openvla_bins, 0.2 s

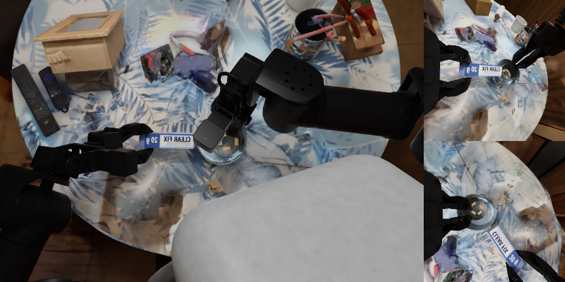R 33 -28 791, -9 32 94, -83 -54 10, 12. L -157 0 781, 52 -15 84, -1 98 18, 38. Camera 870, 0 -21 -98

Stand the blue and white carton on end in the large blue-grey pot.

154 140 125 123 128 180 33 140 125 115 163 122 168 63
